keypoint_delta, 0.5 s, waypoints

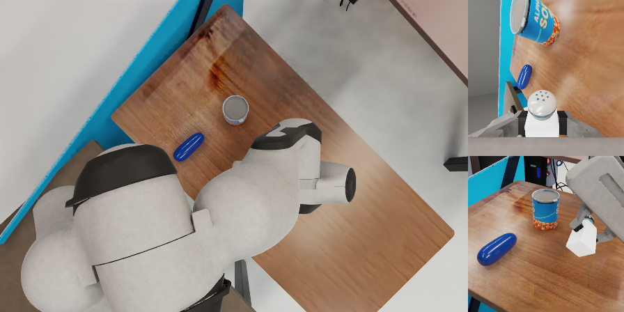R 32 928 3, -70 70 8, 69 71 -17, 33. Camera 1015, 0 100 5, 100 0 0

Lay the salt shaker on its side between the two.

R479496504525528511511505474
